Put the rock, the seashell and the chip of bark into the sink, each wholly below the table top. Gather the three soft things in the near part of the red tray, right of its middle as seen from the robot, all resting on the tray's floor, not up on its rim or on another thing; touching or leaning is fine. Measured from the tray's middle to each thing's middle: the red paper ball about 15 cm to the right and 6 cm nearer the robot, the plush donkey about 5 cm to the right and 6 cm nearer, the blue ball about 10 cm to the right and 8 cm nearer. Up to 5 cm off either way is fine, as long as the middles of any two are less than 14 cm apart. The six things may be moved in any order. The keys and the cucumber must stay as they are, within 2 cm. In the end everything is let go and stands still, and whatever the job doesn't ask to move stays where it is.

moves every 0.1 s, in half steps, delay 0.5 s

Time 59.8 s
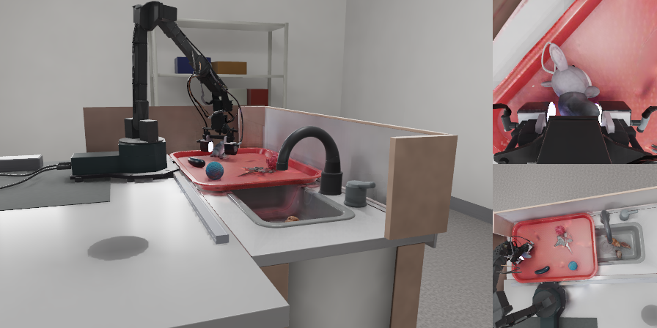C512 R485546523500600499410500544041

R497500503500502500488
R498500501500500500494
R498498504500500500494
R503464503500500500494
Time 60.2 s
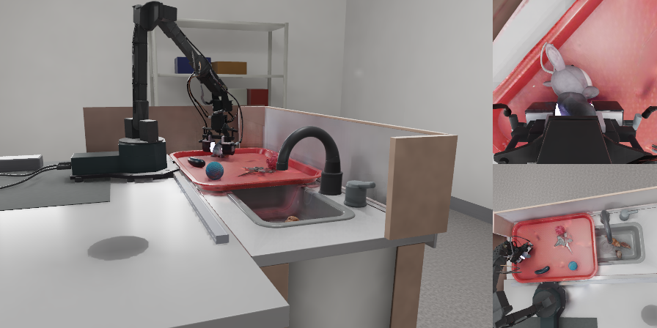C512 R484546523500600500410500544029

R506430500500500500504
R510416484
R511418464
R506452471
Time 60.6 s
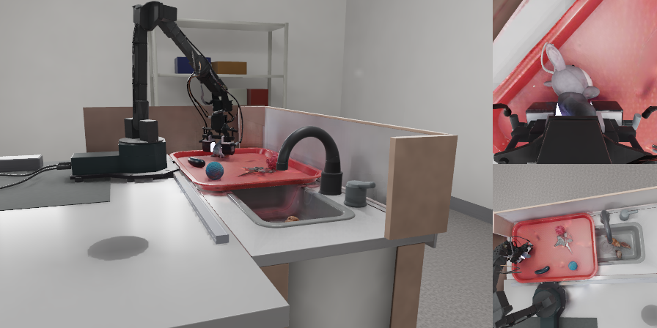C512 R484546523500600500410500544028

R505478493
R501492502
R501494502
R500492503
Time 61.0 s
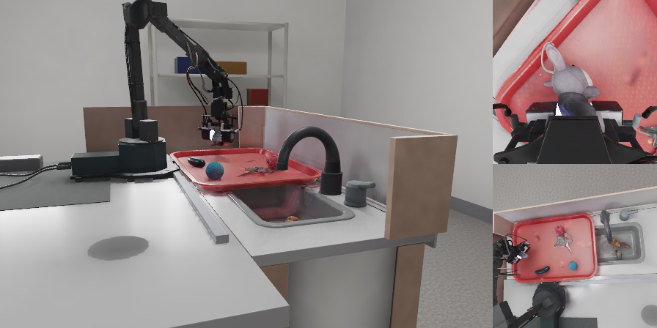C512 R484535520498600499410499543028

R500494503
R500494503
R501494502
R501494502
R500492503
R500494503
R500494503
R500494503
R505494472500488500500
R507496441500474500500
R505494448500484500500
R501496449500484500500
R501498435500474500500
R501498438500482500500
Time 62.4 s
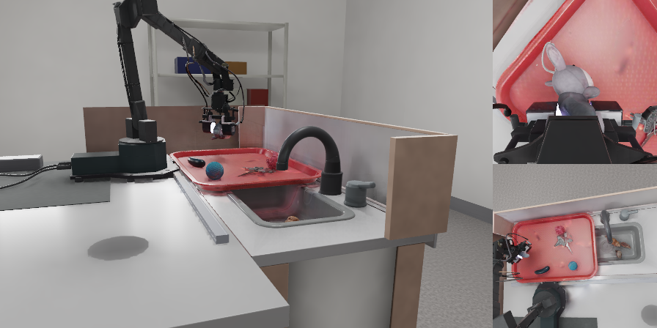C512 R485531517500600500409500542028

R504496438500482500500
R504496432500474500500
R503498439500480500500
R501500441500480500500
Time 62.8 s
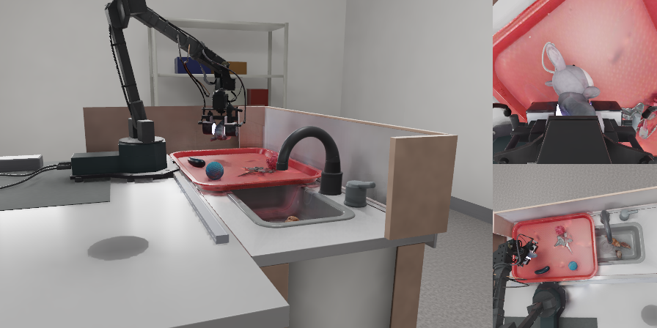C512 R487531506500600501403500524028

R502502432499476498500
R503502439497482500500
R503516452500482500500
R504528459500478500500
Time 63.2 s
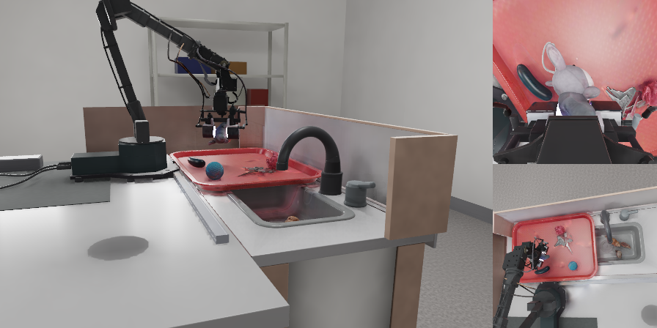C512 R488531493500600501400500506027

R501530465500484500500
R500530482498492501500
R500528494
R497526500
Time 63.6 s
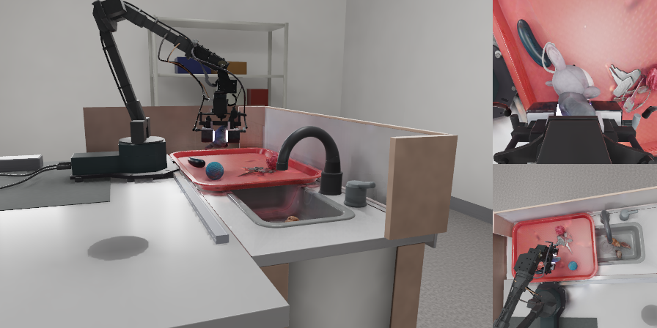C512 R489532481499600501401500488027

R497520500
R498518501
R500516500
R497516500
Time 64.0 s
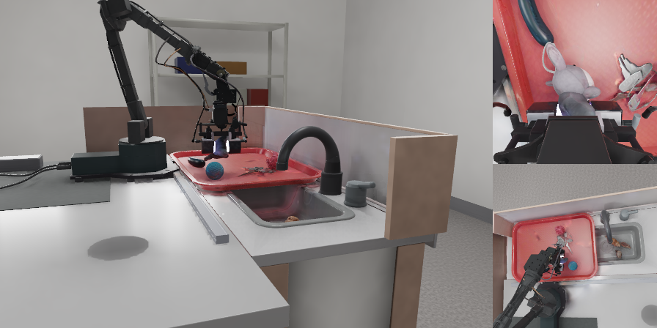C512 R489538475500600500402500478027

R498514501
R499512498
R498506501500500500527
R500502500500500500527
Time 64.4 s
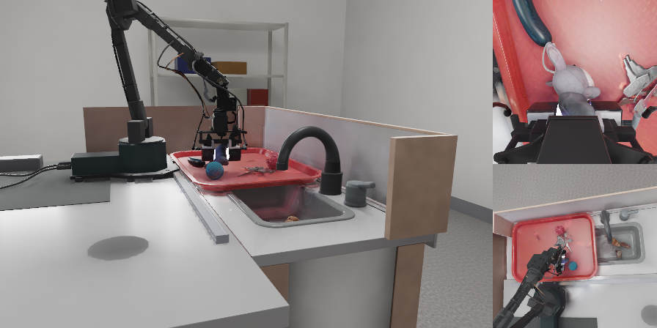C512 R489542475500600500402500478027

R497502500500500500516
hold
hold
hold
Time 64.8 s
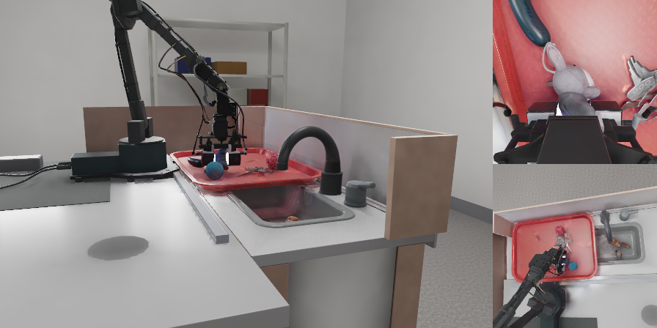C512 R489544475500600500402500478032

hold
hold
hold
hold
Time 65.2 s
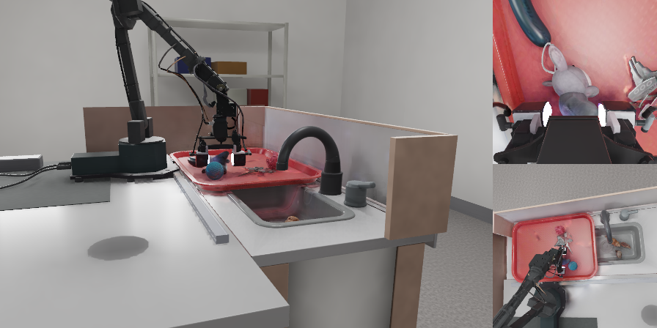C512 R489545475500600500402500478053

hold
R503460503
R505418506
R513422502500512497500
R513444502500526494500
R505466503500534500500
R508472503500538497500
R510478505502538499500
R509480508502538499500
R515480508502538499500
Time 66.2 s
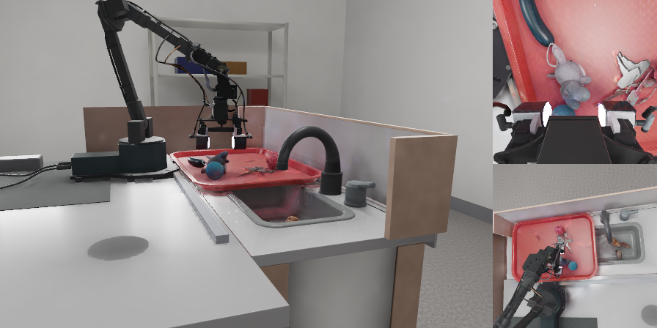C512 R489534475499600500401499484053

R515482508502538499500
R516486510500538500500
R518490511501538502500
R518492511501538502500
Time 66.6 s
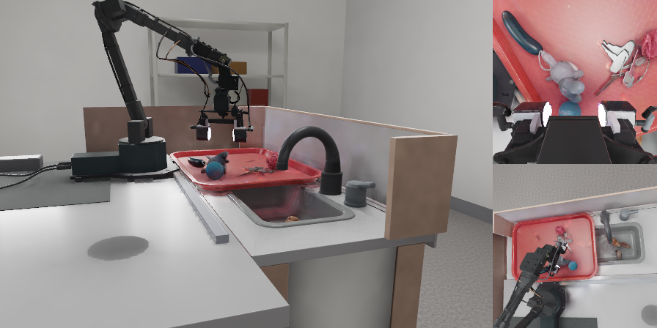C512 R490529475499600499401499513053

R518494511501536502500
R518494511503536500500
R518498511503538500500
R527500513501534502500
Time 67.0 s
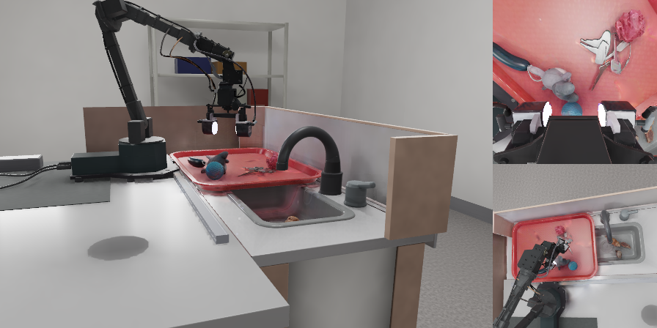C512 R493526476501600499409501541053

R534504518501530502500
R541512520501516502500
R538516520
R534516518
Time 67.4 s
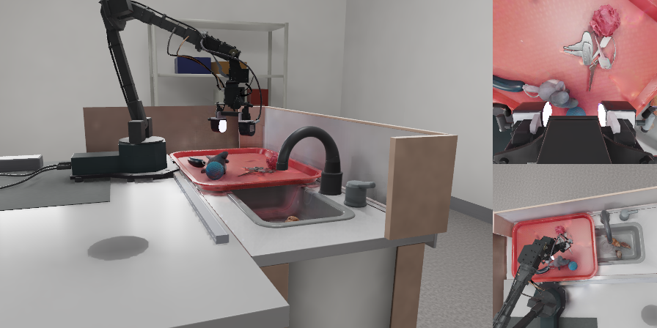C512 R497526478501600499427501569053

R529510515
R525508513
R523506511
R518506511
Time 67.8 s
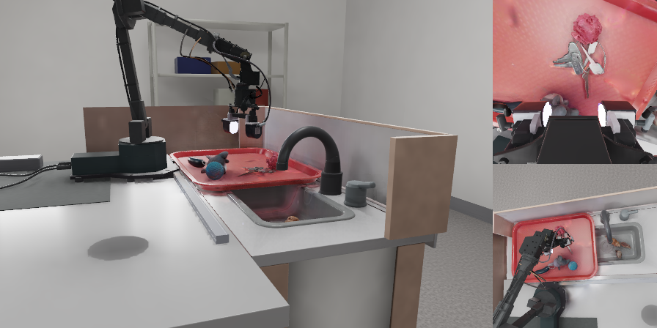C512 R503528480498600499437500578053

R518504511
R519504510
R519504510
R514502509
